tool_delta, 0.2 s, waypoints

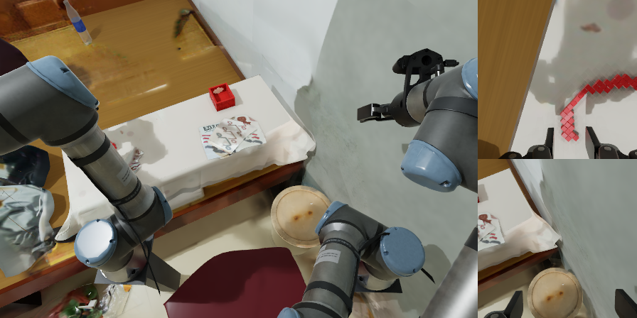R 331 535 424, -1 87 49, 100 3 -2, 87. L -623 911 649, 0 100 0, 69 0 -72, 33. Camera 963, -2 86 51, 100 2 0

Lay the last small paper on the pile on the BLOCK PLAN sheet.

R500500500500500500501 L514575491500500501501
